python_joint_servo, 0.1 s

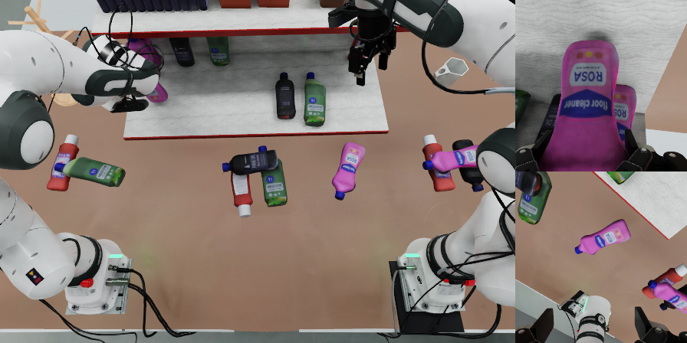R joints 71 15 -48 -86 10 68 -19, 413 -276 401, -42 -20 -88, 64 -76 -13, 88. L joints -44 16 30 -122 -164 177 -38, 617 415 168, 71 -9 -69, 0 99 -13, 79. Camera -94 15 1044, 36 0 -93, 0 -100 0
right.servo_j([1.234, 0.255, -0.839, -1.496, 0.181, 1.184, -0.323])
right.gripper.move(0.088)
left.servo_j([-0.768, 0.287, 0.521, -2.129, -2.855, 3.097, -0.661])
left.gripper.move(0.079)

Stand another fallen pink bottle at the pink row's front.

right.servo_j([1.170, 0.293, -0.810, -1.537, 0.227, 1.163, -0.575])
left.servo_j([-1.065, 0.345, 0.844, -2.131, -2.881, 3.122, -0.628])
left.gripper.move(0.040)
